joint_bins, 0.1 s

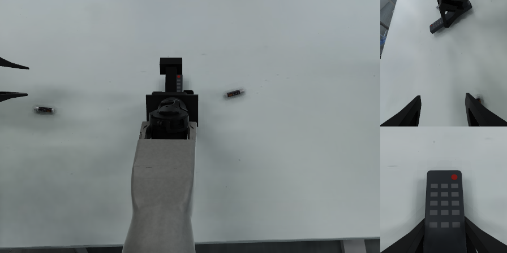R joints -41 -18 73 75 -44 -35 3, 601 151 17, 37 56 -74, 84 -55 0, 38. L joints -52 78 -6 -126 18 2 -24, 353 305 116, 82 -34 -46, -57 -62 -54, 48. Camera 404 -213 805, 22 34 -91, 83 -55 0

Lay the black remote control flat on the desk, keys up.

128 128 128 127 128 129 128 0 127 150 120 129 152 110 120 122
